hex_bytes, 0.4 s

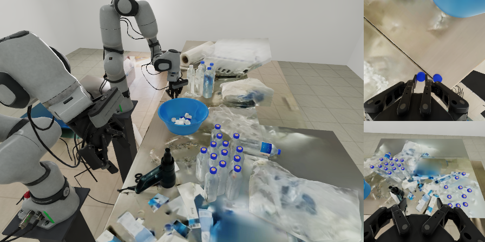R -159 419 398, 48 87 -7, -13 -1 -99, 90. L -54 792 1357, 0 100 0, -82 0 -58, 27. Camera 816, 0 59 81, 100 0 0

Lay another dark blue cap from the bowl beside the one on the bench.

8008008008008008000007FB8018007FD80A7FB8A2
